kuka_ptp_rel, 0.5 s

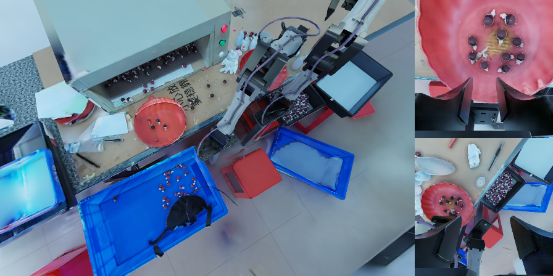R joints -65 85 110 -87 -6 -10, 127 -416 316, 28 -38 -88, -80 -60 0, 87. L joints -70 119 97 -61 -21 -73, 174 -214 79, 38 1 -92, 8 -100 2, 40. Camera -130 302 798, 22 -13 -97, -50 -86 0

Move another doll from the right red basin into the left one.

L: PTP_REL {A1 -0.06, A2 -0.23, A3 -0.50, A4 0.44, A5 -0.05, A6 0.23}
L: GRIP(40.1)
